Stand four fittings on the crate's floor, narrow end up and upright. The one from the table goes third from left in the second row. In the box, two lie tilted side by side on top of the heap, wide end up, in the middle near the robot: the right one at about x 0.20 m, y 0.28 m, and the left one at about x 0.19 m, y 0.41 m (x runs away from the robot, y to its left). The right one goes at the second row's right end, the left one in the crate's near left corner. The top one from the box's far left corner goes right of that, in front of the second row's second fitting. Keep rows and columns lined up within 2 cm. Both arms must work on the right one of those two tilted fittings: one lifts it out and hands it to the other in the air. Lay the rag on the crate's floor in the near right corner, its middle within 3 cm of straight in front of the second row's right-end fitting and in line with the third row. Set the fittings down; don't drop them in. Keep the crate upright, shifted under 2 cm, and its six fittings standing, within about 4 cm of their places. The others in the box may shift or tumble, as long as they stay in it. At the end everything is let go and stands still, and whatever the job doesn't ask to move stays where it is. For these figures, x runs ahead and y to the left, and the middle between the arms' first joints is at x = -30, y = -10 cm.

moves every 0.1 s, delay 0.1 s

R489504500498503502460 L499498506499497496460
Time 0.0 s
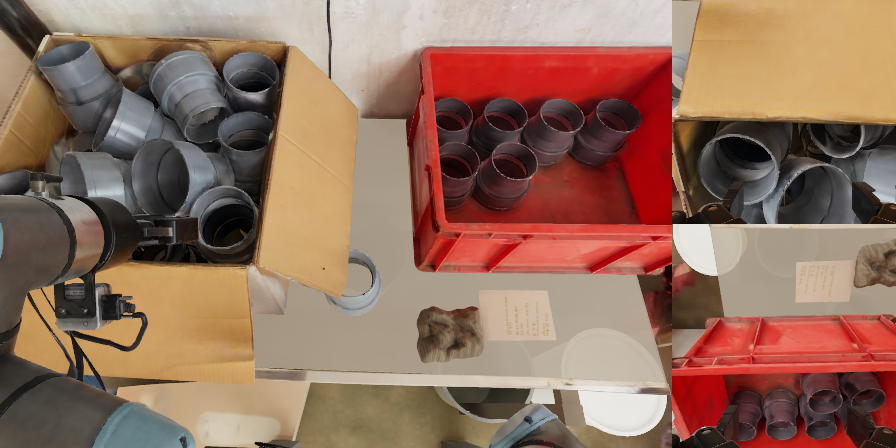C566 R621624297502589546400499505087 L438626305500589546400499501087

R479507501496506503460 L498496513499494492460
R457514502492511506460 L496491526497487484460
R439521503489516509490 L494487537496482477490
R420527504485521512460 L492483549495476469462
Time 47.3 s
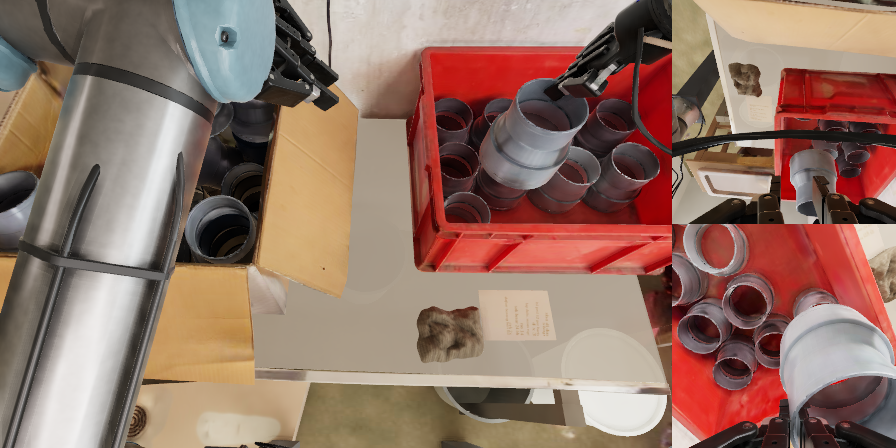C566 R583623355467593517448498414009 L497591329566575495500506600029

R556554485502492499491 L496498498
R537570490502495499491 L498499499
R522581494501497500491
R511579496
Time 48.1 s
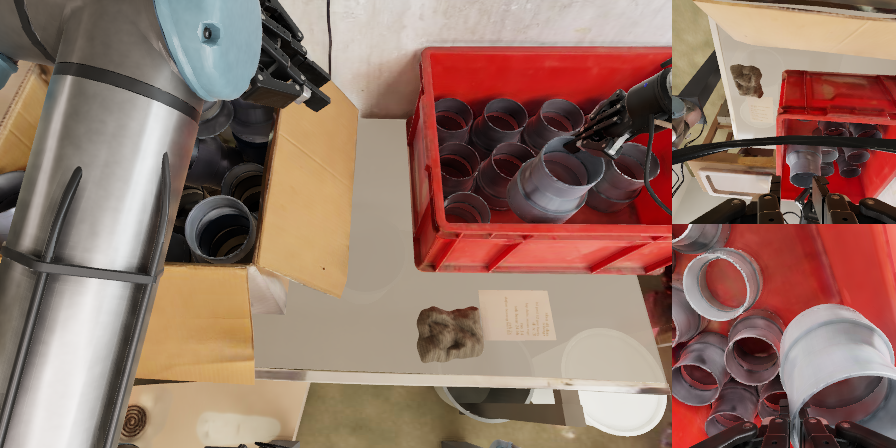C566 R600652351467593517455500411009 L496590328566575495500506600029

R500517500
R500509500
R499505500
R499503500
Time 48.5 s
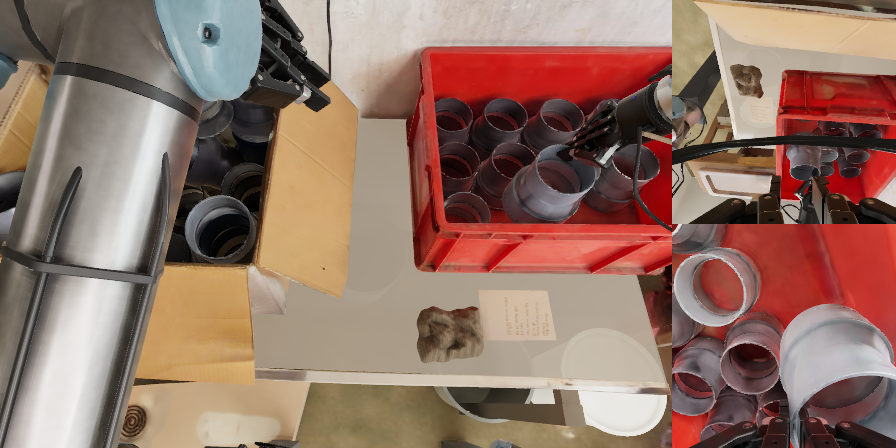C566 R600657351467593517455500411009 L496590328566575495500506600029

R499502501
hold
hold
hold
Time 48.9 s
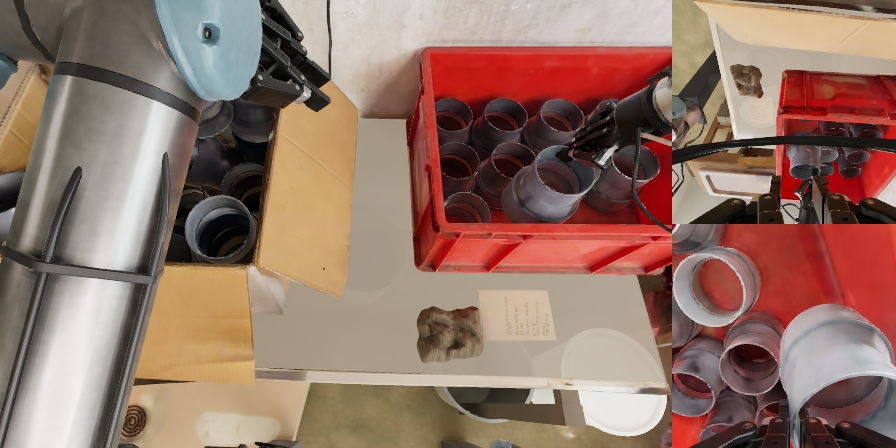C566 R600658351466593517455500411009 L496590329566575495500506600029

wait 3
R500508498
R501517496
R501532494
R502544491501500501491
R502551492
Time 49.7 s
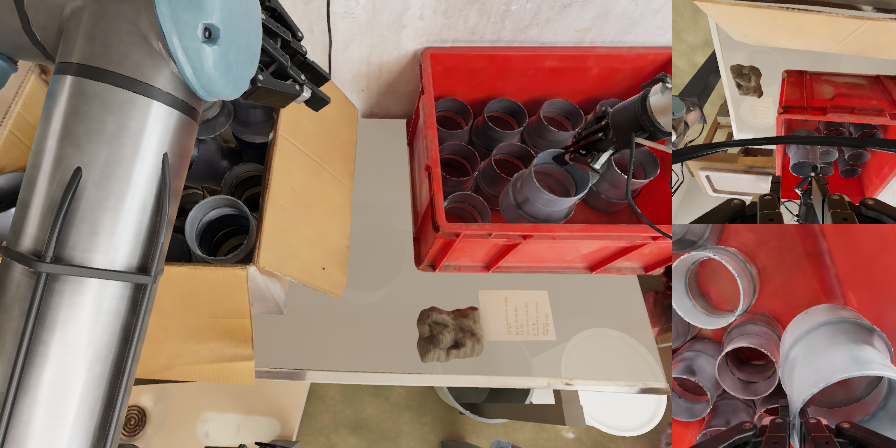C566 R599661350466593517455500411009 L496590329566575495500506600029

R502555493
R502557495
R501557497
R501557498
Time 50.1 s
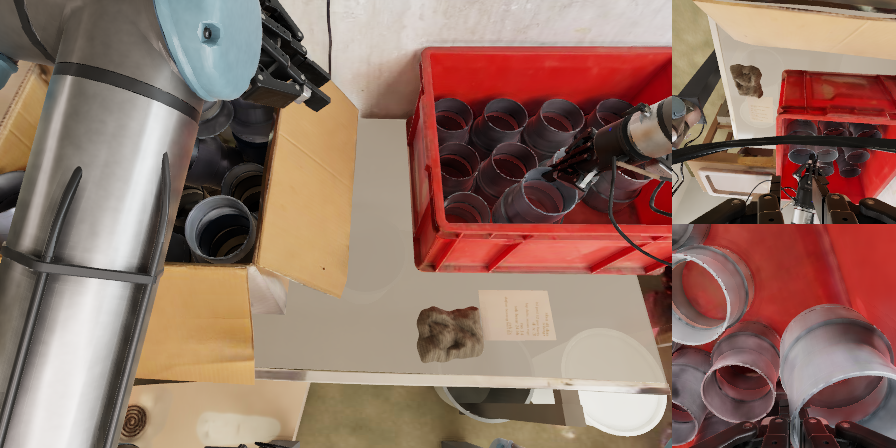C566 R600674349466592517455500411009 L496590329566575495500506600029

R501556499
R501550499
R501544499
R501536498
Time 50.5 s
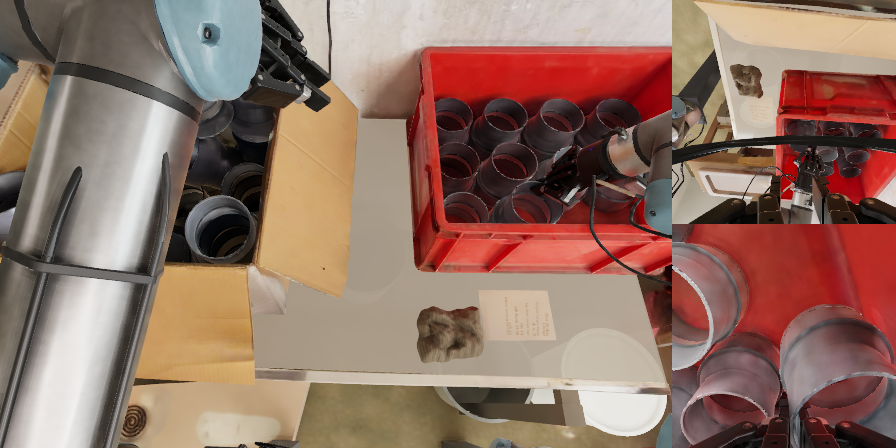C566 R600687349465592518455500411009 L496590329566575495500506600029

R501529499
R501521499500500500514
R501516499500500500513
R501510499500500500513
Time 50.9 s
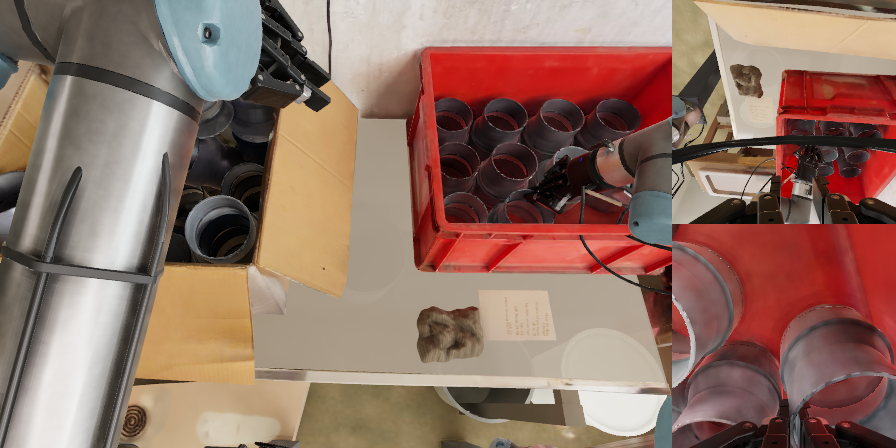C566 R600694349465592518455500411009 L496590329566575495500506600029

R501506499500500500513
R501504499500500500510
R501503499
R501502499
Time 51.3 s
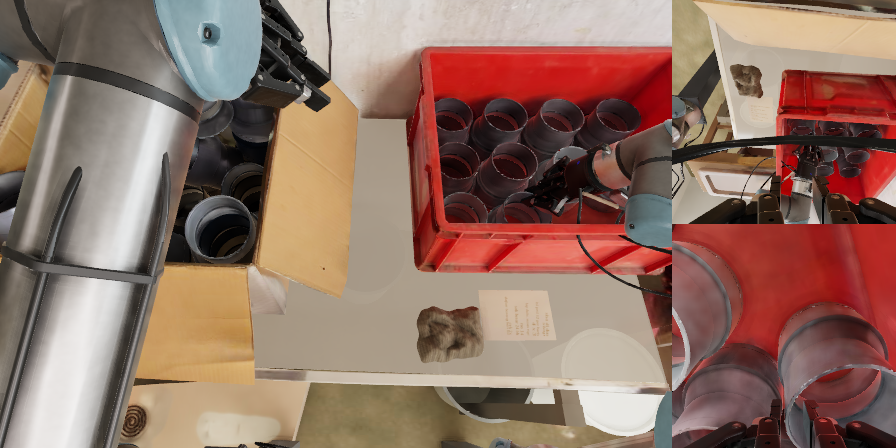C566 R600696349465592518455500410022 L496590329566575495500506600029

hold
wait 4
R500489500
R500479500
R500457500499505500500
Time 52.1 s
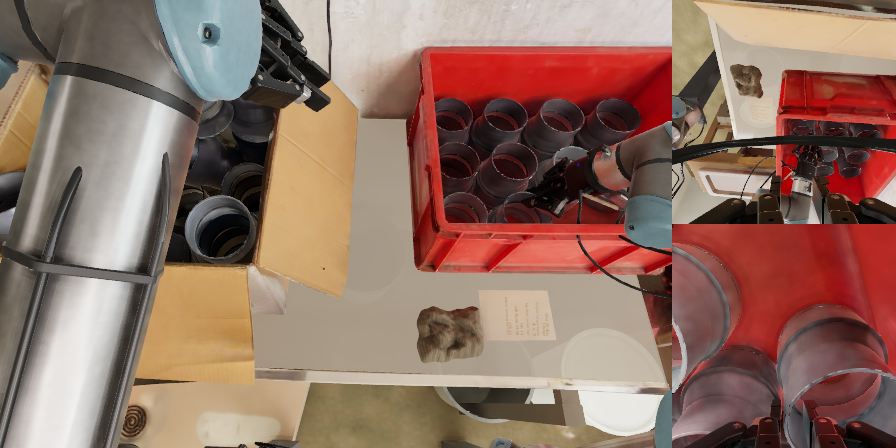C566 R600696348465592517455500411021 L496590329566575495500506600029

R500438501498510500500
R501420501495526501500
R501406501492540501500
R499399499490552502500
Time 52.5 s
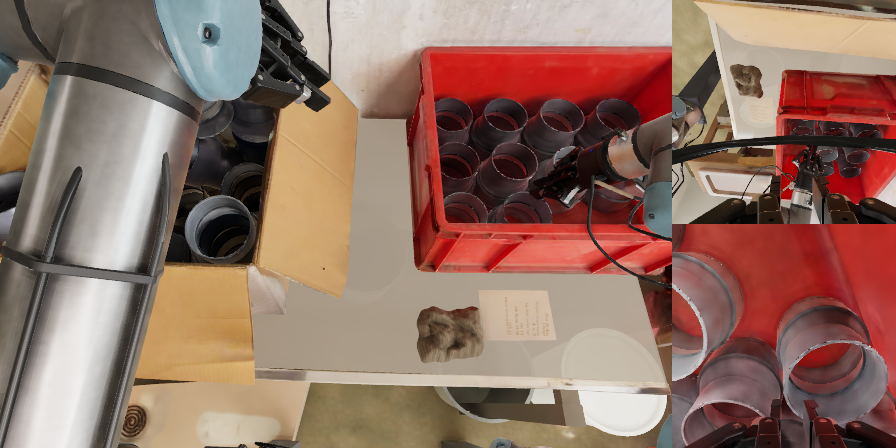C566 R600684348467592518447498415021 L496590329566575495500506600029

R497396496489559502500
R491406485488563503540
R485418474488564503540
R474440455488565503540
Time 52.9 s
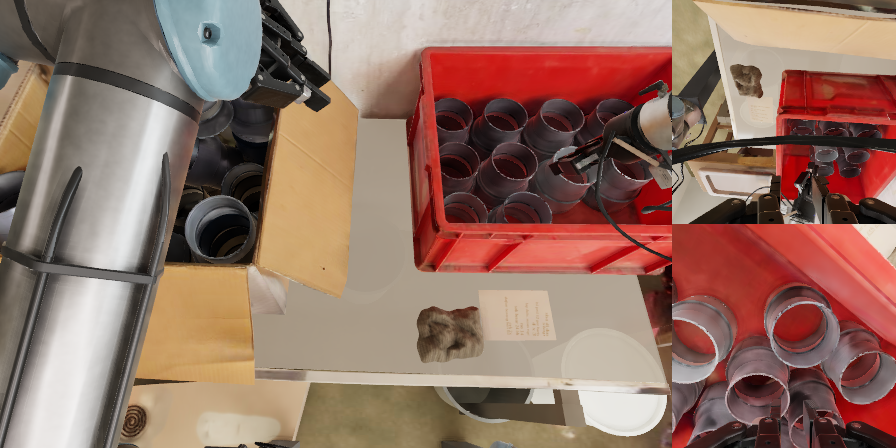C566 R600660347475594523415490449021 L496590329566575495500506600029

R465458439488566503540
R456477425488566503540
R451492415487567503540
R448506411487567503528
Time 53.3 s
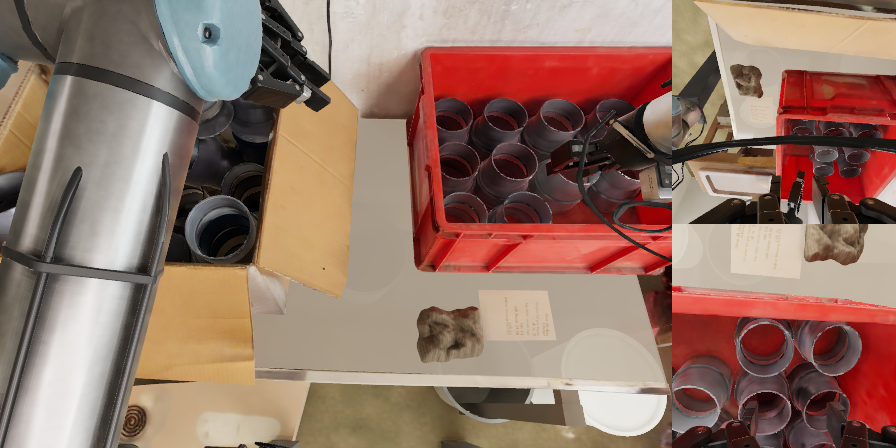C566 R592649334486596524401485502060 L496590329566575495500506600029

R447516409487567503526
R447528411487567503520
R447537413487567502509
R448547417487567502500
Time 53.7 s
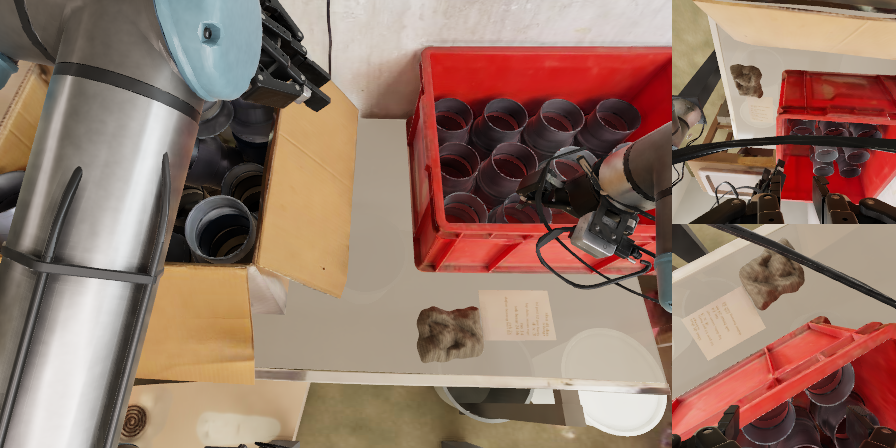C566 R579652313495598518419486556087 L496590329566575495500506600029

R448554419487567502500
R451565426488563502500
R455574431488559502500
R463583444491548502500
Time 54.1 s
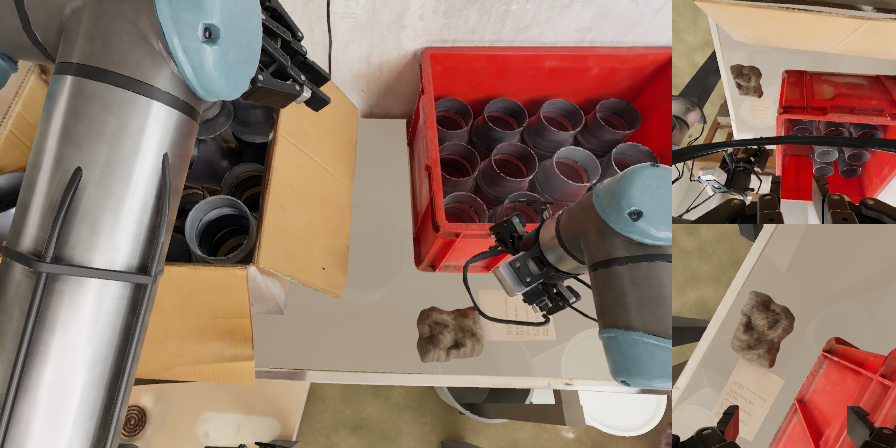C566 R567664295500600508460493591087 L496590329566575495500506600029

R471588456493538501500
R480581469495526501500
R487574479497516500500
R492556487498509500500
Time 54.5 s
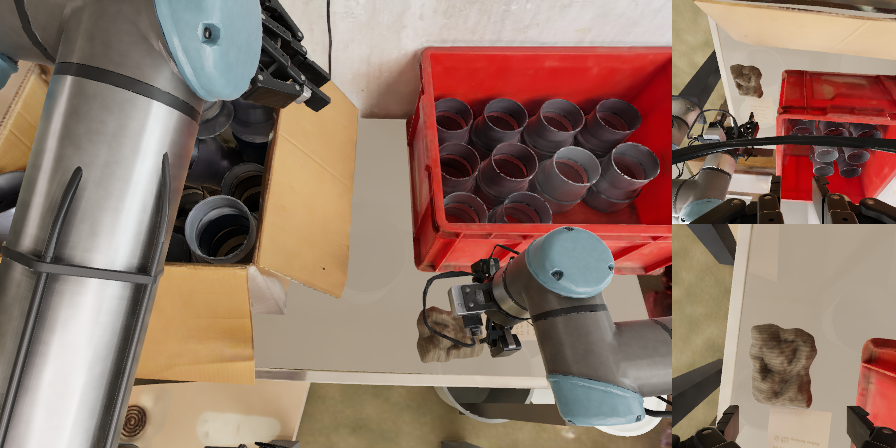C566 R559685283500600501494499600087 L496590329566575495500506600029

R496542493499505500500
R497526496
R499515498
R499508499
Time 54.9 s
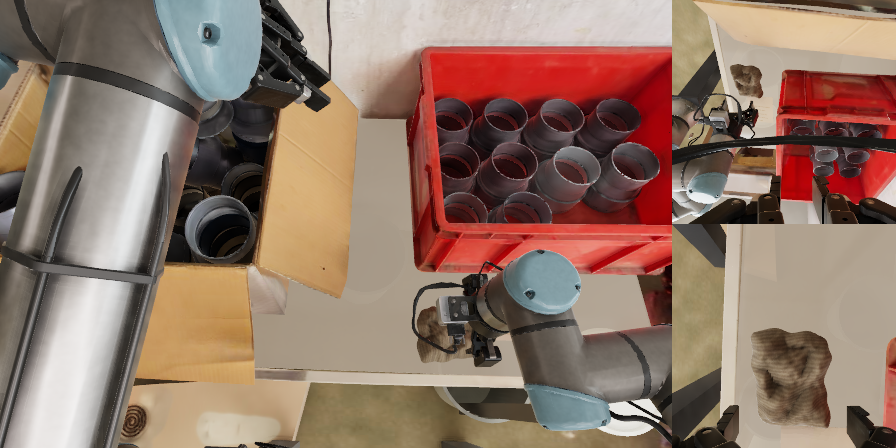C566 R558696281500600500499500600087 L496590329566575495500506600029

R499504499
R499502500
hold
hold
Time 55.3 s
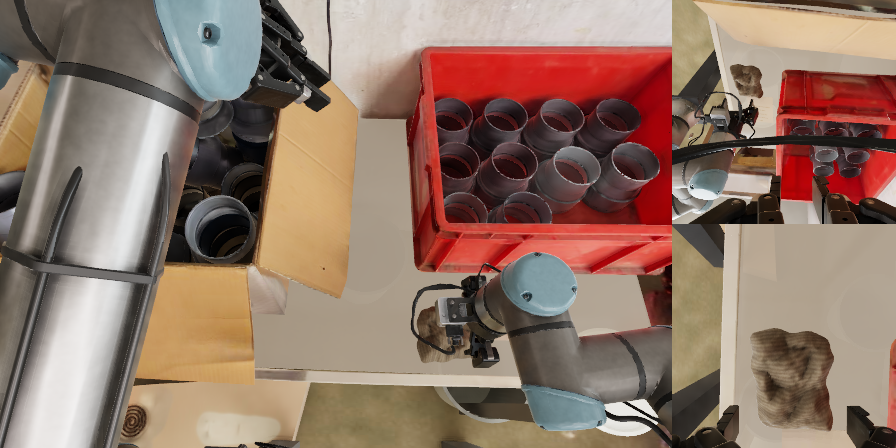C566 R558697281500600500500500600087 L496590329566575495500506600029

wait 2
R500510500
R500520500
R499536501
R499549501500499500500
R499557501
